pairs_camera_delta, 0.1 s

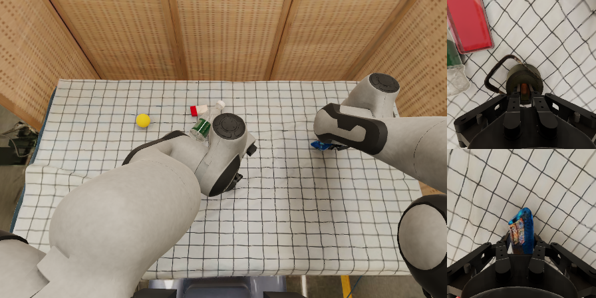R 368 -31 884, -2 38 93, 49 81 -32, 44. L 2 76 817, -3 38 92, 71 65 -25, 13. Camera 858, 2 -38 -92

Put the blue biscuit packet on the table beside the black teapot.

R: position x=+0 y=+0 z=+0 rotation rx=+0.0 ry=+0.0 rz=+0.1 grip=-1 | L: position x=+1 y=+1 z=+2 rotation rx=-0.2 ry=+0.2 rz=-0.5 grip=+16
